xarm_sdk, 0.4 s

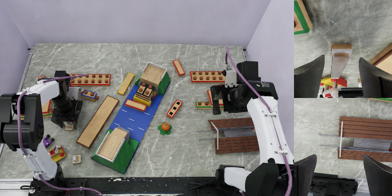R 243 -312 185, 42 6 -91, 11 -99 -1, 78. L 263 303 23, 1 -2 -100, -10 -99 2, 57. Camera -189 9 974, 52 -4 -85, -2 -100 3
right.set_servo_cartesian([243.4, -312.5, 185.5, -179.5, -25.1, 6.4])
right.set_gripper_position(764)
left.set_servo_cartesian([263.5, 302.6, 23.5, 178.9, -0.7, -5.9])
left.set_gripper_position(556)

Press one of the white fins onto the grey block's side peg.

right.set_servo_cartesian([243.3, -312.5, 185.3, -179.6, -25.0, 6.4])
right.set_gripper_position(770)
left.set_servo_cartesian([264.3, 302.5, 15.8, 179.0, -0.4, -5.9])
left.set_gripper_position(565)
